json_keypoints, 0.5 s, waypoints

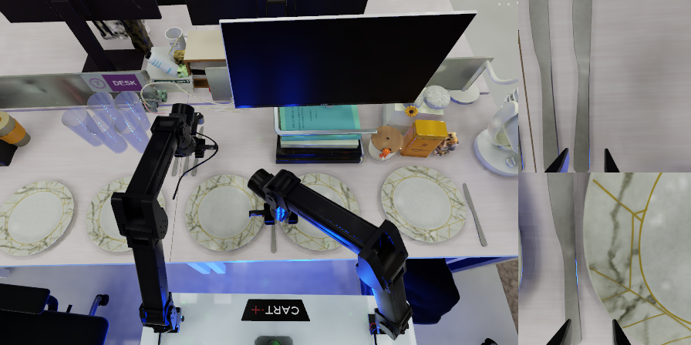R 264 -16 64, -2 -1 -100, 3 -100 1, 24. L 495 262 68, 25 1 -97, -4 -100 -2, 24. Camera 7 11 927, 43 4 -90, 0 -100 -4
{"right": {"points": [266.0, -14.5, 184.0, 263.2, 6.1, 63.9, 264.6, -37.5, 64.3]}, "left": {"points": [465.2, 261.1, 184.5, 493.7, 239.8, 67.8, 495.6, 284.0, 68.6]}}

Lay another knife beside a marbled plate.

{"right": {"points": [258.2, 4.0, 182.4, 255.2, 24.5, 62.1, 256.3, -20.2, 62.7]}, "left": {"points": [470.4, 270.3, 179.1, 498.8, 246.1, 62.8, 501.2, 291.3, 62.8]}}
